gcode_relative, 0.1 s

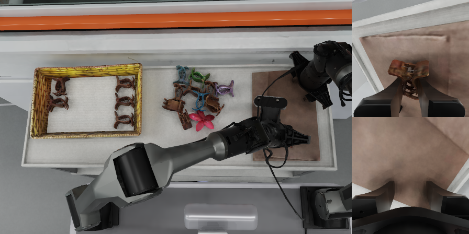R 310 -270 -60, 4 2 -100, 90 44 4, 51. L 178 -202 -41, 17 -48 -86, 27 86 -43, 20. Camera 3 0 846, 25 8 -96, -2 -100 -9

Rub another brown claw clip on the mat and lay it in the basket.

T1 G91 G1 X0.0 Y0.0 Z0.0 A0.0 B0.0 C0.0 S49.8
T2 G91 G1 X14.5 Y6.7 Z-0.1 A0.2 B0.1 C1.7 S0.0
